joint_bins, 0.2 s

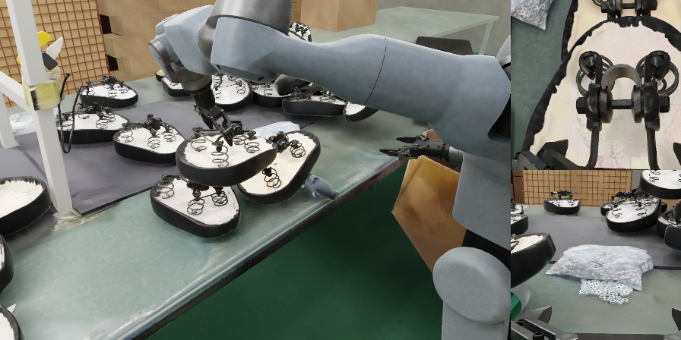R joints -97 80 34 128 8 -13 -5, 427 -217 151, 96 13 -24, 14 -99 2, 103. L joints 132 47 -89 -60 -45 4 69, 630 255 232, 13 -40 -91, -99 1 -14, 92. Camera -161 756 661, 69 -53 -49, -61 -79 1

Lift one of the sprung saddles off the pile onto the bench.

128 128 128 128 128 128 128 255 126 129 133 128 125 125 127 125
